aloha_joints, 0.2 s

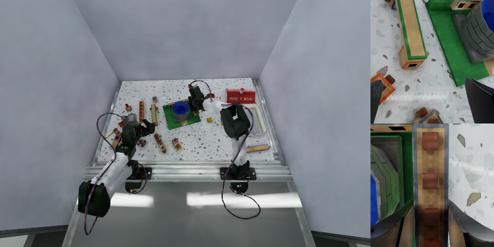R joints 31 116 83 -17 10 10, 441 -64 61, 64 19 -75, 28 -96 0, 31. L joints -11 38 10 9 0 -24, 269 235 111, 93 -18 -31, -4 -91 40, 86. Camera -208 -47 932, 51 5 -86, 1 -100 -5
[-0.184, 0.669, 0.178, 0.154, 0.007, -0.424, 1.00, 0.542, 2.016, 1.440, -0.294, 0.174, 0.178, 0.37]

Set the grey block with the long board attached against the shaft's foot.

[-0.184, 0.669, 0.178, 0.154, 0.007, -0.424, 1.00, 0.542, 2.014, 1.417, -0.271, 0.174, 0.176, 0.00]
